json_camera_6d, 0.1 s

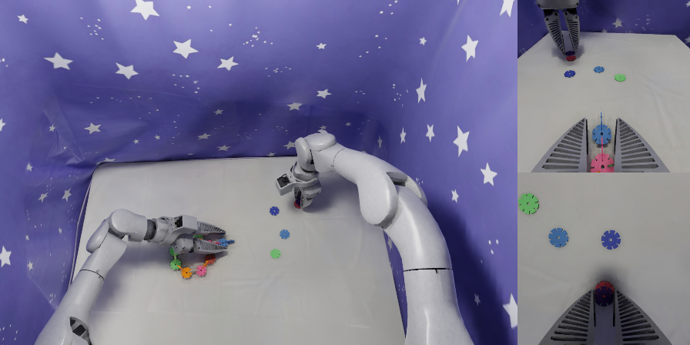R 139 92 1368, 0 47 88, -41 -81 43, 29. L -117 212 1289, 76 22 62, 13 87 -47, 43. Camera 1281, 0 -47 -88
{"right": {"position": [0.139, 0.092, 1.368], "rotation": [-0.913, 0.358, -0.197, -0.408, -0.805, 0.430], "gripper": 0.029}, "left": {"position": [-0.117, 0.212, 1.289], "rotation": [0.641, -0.432, -0.634, 0.126, 0.874, -0.469], "gripper": 0.043}}

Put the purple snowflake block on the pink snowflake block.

{"right": {"position": [0.137, 0.095, 1.372], "rotation": [-0.913, 0.358, -0.196, -0.408, -0.807, 0.428], "gripper": 0.028}, "left": {"position": [-0.117, 0.213, 1.289], "rotation": [0.642, -0.432, -0.634, 0.127, 0.875, -0.468], "gripper": 0.043}}
